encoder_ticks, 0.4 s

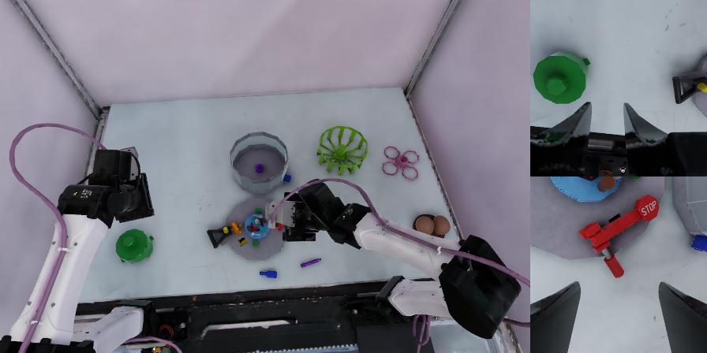R joints 41 76 39 -14 -9 -47, 249 -94 78, 38 53 -76, 92 -11 38, 69. L joints -8 68 66 -61 -8 -14, 248 290 196, 48 6 -88, 14 -99 1, 27. Camera -91 5 923, 49 -2 -87, -7 -100 -1
2516,2912,2492,1893,1942,1519,69,1960,2817,2799,1353,1957,1894,27

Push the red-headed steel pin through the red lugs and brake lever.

2544,2993,2604,1786,2019,1697,80,2110,2805,2808,1357,2066,2104,28
